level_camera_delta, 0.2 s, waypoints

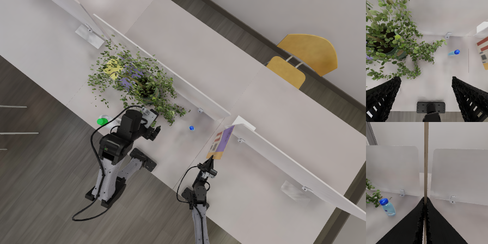R 168 751 -147, 48 6 88, 88 -1 -48, 5. L -157 642 46, 28 89 37, 81 -1 -58, 94. Camera 957, 0 100 7, 100 0 0

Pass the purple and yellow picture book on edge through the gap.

R499496501502499501495 L500500500500500500500
